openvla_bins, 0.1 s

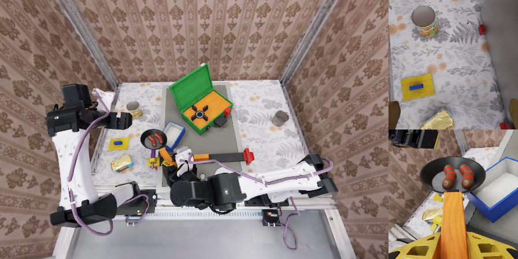R -85 109 563, -62 -43 66, 79 -31 54, 19. L -309 -45 661, 11 -9 99, 99 10 -10, 93. Camera 845, -3 -50 -87

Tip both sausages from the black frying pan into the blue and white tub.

126 129 128 128 128 128 0 128 128 128 128 128 128 255
